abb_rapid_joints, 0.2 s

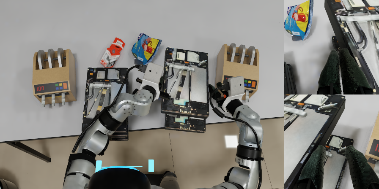R joints -18 -46 -17 5 42 53 29, 380 -268 161, 84 33 -42, 28 -94 -20, 27. L joints -72 8 -34 21 -81 56 54, 401 -80 179, 73 -36 -59, -40 -92 6, 0. Camera 13 -7 944, 40 -2 -92, -2 -100 1
T_ROB_R: MoveAbsJ [-18.2,-45.9,-17.3,4.8,41.7,53.3,29.2], vmax, fine, tool0;
T_ROB_R: g_MoveTo 26.7;
T_ROB_L: MoveAbsJ [-72.2,8.5,-34.1,21.0,-81.4,56.4,53.8], vmax, fine, tool0;
T_ROB_L: g_MoveTo 0.0;

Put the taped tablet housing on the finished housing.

T_ROB_R: MoveAbsJ [-17.3,-42.7,-13.5,23.5,33.9,30.9,41.7], vmax, fine, tool0;
T_ROB_R: g_MoveTo 28.4;
T_ROB_L: MoveAbsJ [-68.1,0.0,-44.6,30.5,-69.0,43.0,40.3], vmax, fine, tool0;
